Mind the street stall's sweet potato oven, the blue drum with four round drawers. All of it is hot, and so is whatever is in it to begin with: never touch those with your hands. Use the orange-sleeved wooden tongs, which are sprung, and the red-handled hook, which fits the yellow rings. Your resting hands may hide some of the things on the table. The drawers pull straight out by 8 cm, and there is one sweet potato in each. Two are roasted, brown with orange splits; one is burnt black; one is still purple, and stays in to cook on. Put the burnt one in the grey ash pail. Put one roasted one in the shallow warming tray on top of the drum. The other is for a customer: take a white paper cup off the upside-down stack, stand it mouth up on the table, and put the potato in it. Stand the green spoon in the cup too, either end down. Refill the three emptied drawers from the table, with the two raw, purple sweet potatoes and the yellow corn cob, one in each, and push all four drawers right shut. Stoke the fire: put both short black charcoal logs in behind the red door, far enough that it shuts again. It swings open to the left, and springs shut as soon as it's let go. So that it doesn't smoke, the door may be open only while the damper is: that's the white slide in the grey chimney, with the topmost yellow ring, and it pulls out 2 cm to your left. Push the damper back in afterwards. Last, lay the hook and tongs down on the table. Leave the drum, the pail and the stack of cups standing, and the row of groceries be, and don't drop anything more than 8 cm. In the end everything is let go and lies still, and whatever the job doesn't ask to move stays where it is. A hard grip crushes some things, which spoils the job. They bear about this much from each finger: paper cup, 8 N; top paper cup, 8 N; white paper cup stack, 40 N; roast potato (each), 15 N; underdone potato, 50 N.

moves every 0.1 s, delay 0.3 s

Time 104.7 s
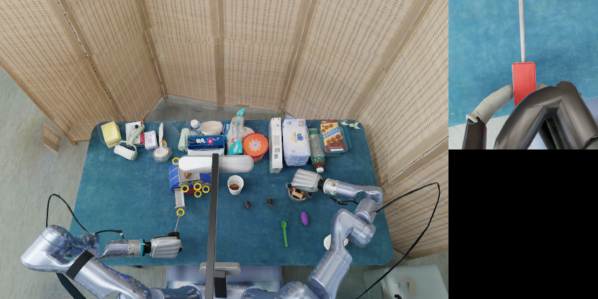C563 R572790355487596475412500548040e590705299 L444792306498596528597509477023e387689286

R507477481505491498500
R512495465509484497500
R515510451509481498500
R516513452510480498500
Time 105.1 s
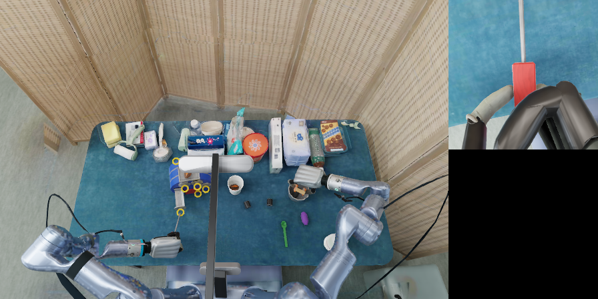C563 R573776353490597480409499542040e591696297 L444792306498596528597509477023e387689286

R516519451509480498500
R515523452509480498500
R512522462507484499500
R509519471505488499500
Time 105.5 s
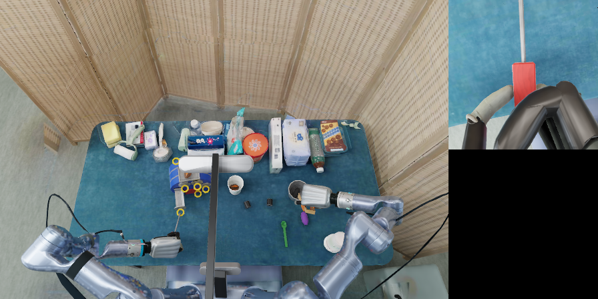C563 R579782334498600494401499514040e596698292 L444792306498596528597509477023e387689286

R504510486503494499500
R501504494
R501500499
hold
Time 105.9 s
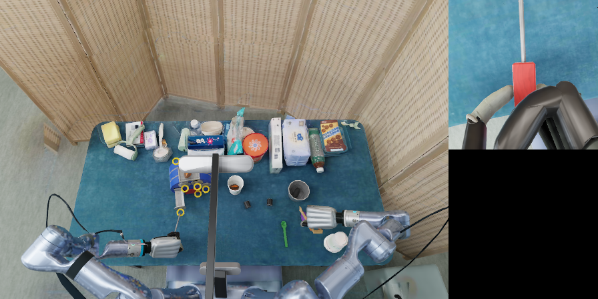C563 R583789324500600502400500496040e599704289 L444792306498596528597509477023e387689286

hold
R501507493500501499500
R501513485
R502519484499502499500
R502522489
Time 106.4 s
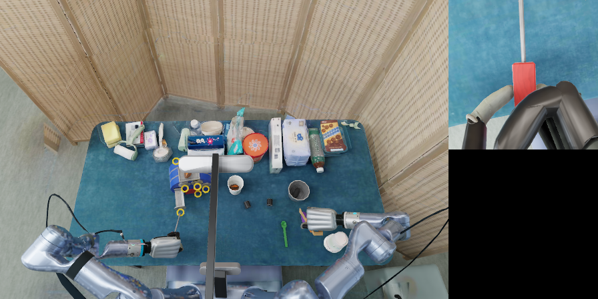C563 R583790322501600503400501496040e600705288 L444792306498596528597509477023e387689286

R500520495
R500516498
R500508500500501500477
R499503500500501501477
